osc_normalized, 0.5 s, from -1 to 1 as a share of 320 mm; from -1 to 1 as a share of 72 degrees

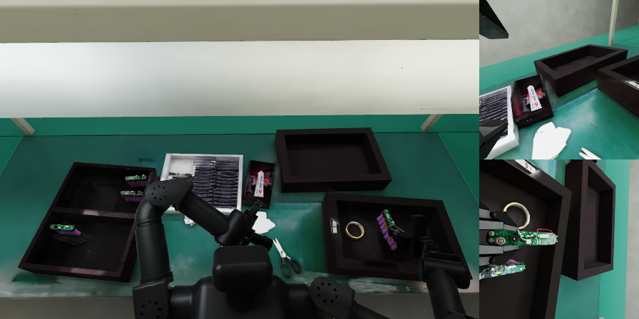R 307 -660 220, 71 6 -70, 8 -100 0, 22. L 372 -72 294, 74 -43 -52, -39 36 -85, 107. Camera -94 1 1337, 57 0 -82, -1 -100 0

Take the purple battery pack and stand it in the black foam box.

[0.017, 0.005, -0.230, 0.007, -0.003, 0.008, 0.92, 0.000, 0.000, 0.000, 0.000, 0.000, 0.000, -1.00]
